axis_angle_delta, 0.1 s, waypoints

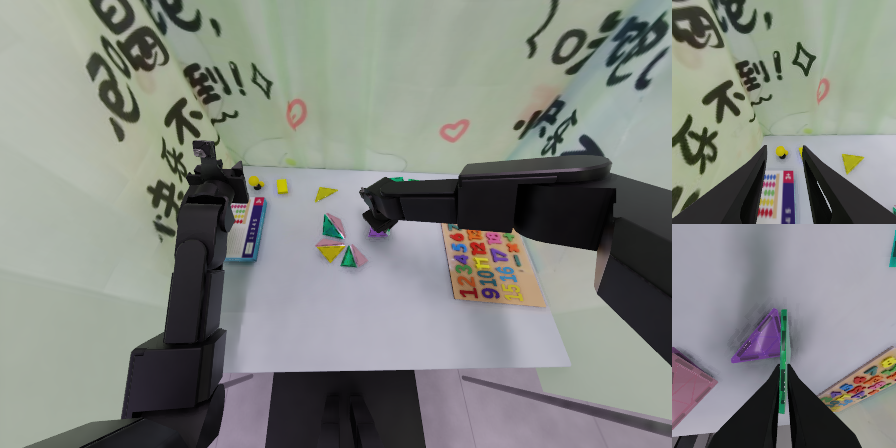R 534 -124 42, -7 -25 -97, 50 -84 18, 7. L 574 266 276, 98 8 -20, 5 -99 -15, 40. Base. Camera 219 25 627, 50 1 -87, 0 -100 -1

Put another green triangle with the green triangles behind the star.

right position: 0.4 -0.3 0.3; rotation: 0.83 0.44 0.33 0.3; gripper: 0.0
left position: 0.0 -0.1 -0.1; rotation: -0.92 0.32 -0.22 0.5; gripper: 4.0
base: 0.0 0.0 0.0
